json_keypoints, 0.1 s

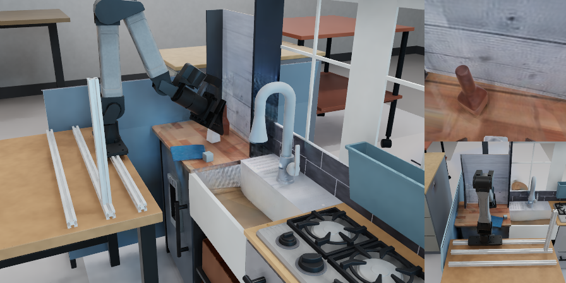R 339 -6 41, 81 14 -57, 17 -99 0, 71. Camera -195 -1178 534, 38 84 -38, 91 -41 0
{"arm": {"points": [241.8, -22.6, 109.1, 331.2, 38.9, 40.7, 346.8, -50.5, 40.9]}}

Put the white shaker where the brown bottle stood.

{"arm": {"points": [242.2, -22.7, 109.9, 335.3, 15.8, 40.8, 342.7, -29.3, 40.8]}}
